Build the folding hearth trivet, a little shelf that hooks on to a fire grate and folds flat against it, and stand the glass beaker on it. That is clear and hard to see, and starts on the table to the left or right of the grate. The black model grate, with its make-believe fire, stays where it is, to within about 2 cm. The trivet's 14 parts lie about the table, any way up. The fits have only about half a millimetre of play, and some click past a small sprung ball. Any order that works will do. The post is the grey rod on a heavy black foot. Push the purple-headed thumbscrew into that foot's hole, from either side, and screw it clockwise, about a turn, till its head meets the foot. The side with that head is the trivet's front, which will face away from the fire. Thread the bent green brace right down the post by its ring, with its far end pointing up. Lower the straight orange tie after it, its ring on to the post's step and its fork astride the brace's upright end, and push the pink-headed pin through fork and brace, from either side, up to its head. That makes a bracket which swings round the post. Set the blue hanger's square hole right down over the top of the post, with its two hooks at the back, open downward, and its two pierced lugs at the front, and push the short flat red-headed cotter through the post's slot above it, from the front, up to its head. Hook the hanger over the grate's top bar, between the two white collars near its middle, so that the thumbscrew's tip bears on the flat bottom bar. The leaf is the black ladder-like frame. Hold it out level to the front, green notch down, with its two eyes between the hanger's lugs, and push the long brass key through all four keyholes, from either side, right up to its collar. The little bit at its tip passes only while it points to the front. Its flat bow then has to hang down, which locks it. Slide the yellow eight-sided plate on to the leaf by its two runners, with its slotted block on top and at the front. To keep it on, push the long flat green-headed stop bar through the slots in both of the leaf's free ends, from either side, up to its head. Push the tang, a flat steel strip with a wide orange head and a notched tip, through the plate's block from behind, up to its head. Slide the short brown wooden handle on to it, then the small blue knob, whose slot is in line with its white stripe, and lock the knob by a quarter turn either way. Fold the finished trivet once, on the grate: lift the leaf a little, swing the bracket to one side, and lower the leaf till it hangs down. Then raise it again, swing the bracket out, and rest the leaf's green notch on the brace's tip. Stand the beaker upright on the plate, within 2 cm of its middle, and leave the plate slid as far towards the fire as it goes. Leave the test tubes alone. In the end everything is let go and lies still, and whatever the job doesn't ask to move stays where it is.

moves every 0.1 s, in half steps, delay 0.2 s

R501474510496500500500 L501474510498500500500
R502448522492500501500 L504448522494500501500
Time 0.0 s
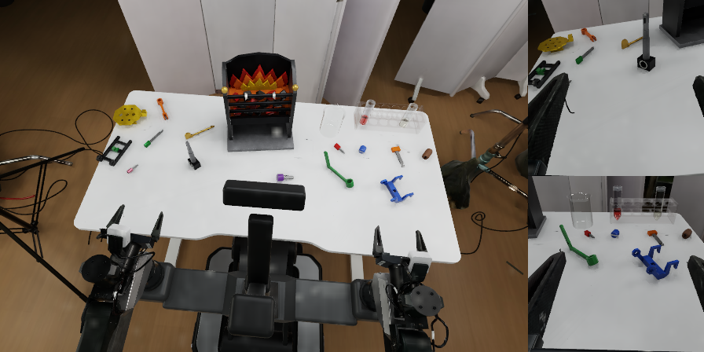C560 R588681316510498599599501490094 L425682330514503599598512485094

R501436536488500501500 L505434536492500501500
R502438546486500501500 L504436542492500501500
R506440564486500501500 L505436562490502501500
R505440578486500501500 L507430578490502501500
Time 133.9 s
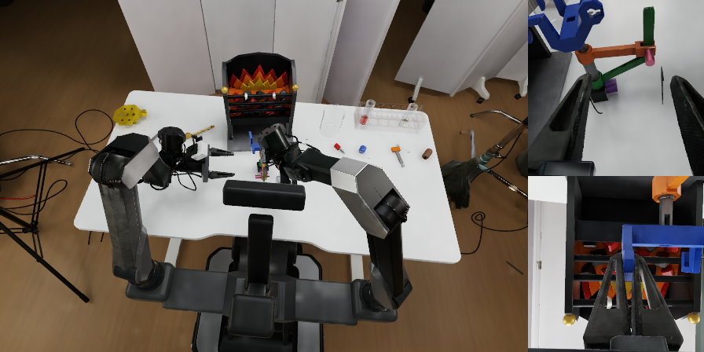C560 R512686384486563577402500483007 L481692371598519508505514401060

hold
R500512500
R502520500
R502520500
R502516500498498498494
R500516500
R502518500
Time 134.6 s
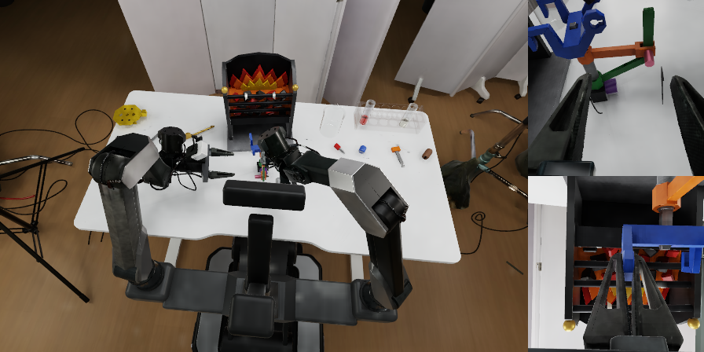C560 R512689384486563577402500482007 L481692371598519508505514401060

R502514500
R502512500
R502512500
R502510500
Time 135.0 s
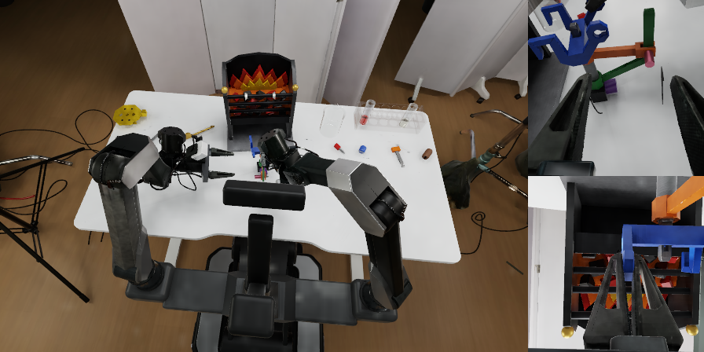C560 R512691384486563576402501482007 L481692371598519508505514401060

R502506502
hold
hold
hold
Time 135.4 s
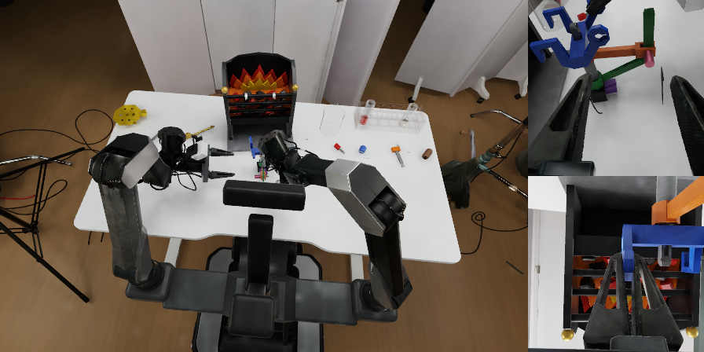C560 R512692384486563577402500482007 L481692371598519508505514401060

R500500502500500500517
R500498502500500500517
R504482480500500500513
R508464455
R514458459497508510500
R516458475494514523500
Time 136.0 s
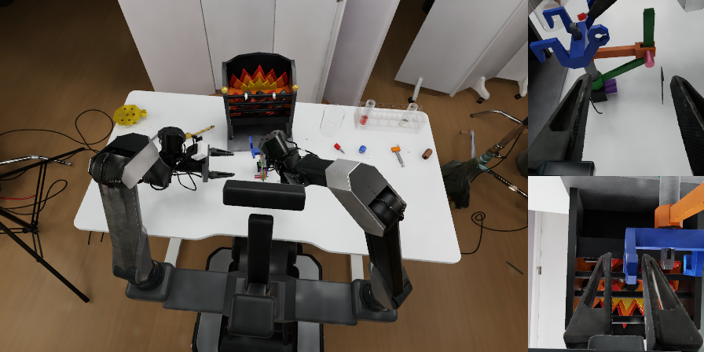C560 R514690380488564576401500484022 L481692371598519508505514401060

R523476490490520525500
R530484497488524525500
R530488499488524525500
R528486500488524527500
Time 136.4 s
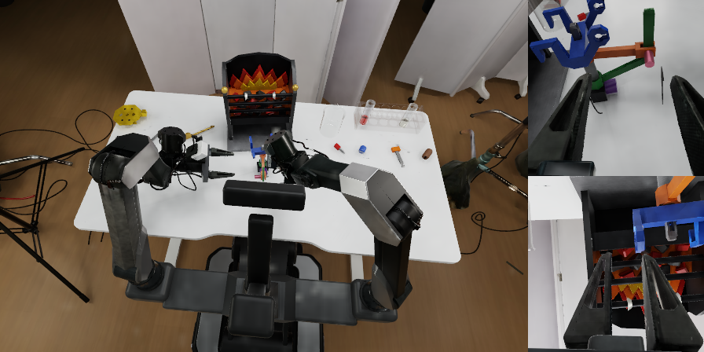C560 R518687378488568573401483499022 L481692371598519508505514401060

R526484502488524527500
R526486504488526525500
R526490504488526525500
R526492504488526525500
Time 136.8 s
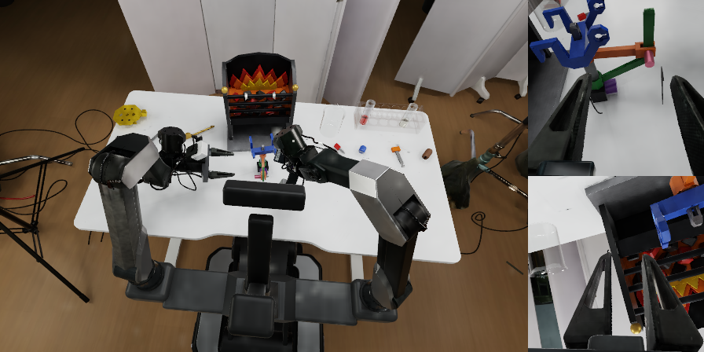C560 R523686378488571569407468517022 L481692371598519508505514401060

R527492506490526525500
R527492508490526525500
R525498508488526523500
R525500508486528523500
